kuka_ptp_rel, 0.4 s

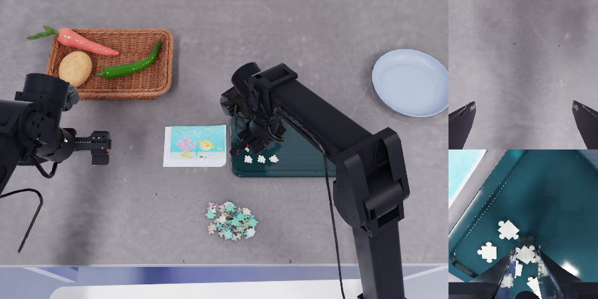R joints 28 127 102 -65 0 -11, 377 -105 23, -1 0 -100, 62 -79 -1, 17. L joints -7 86 73 -62 -2 -7, 312 264 139, 24 0 -97, -1 -100 0, 87. Camera -4 -3 848, 41 -2 -91, -3 -100 1

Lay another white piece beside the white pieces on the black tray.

R: PTP_REL {A1 0.00, A2 0.64, A3 0.48, A4 0.06, A5 0.38, A6 0.80}
R: GRIP(22.5)
L: GRIP(87.8)
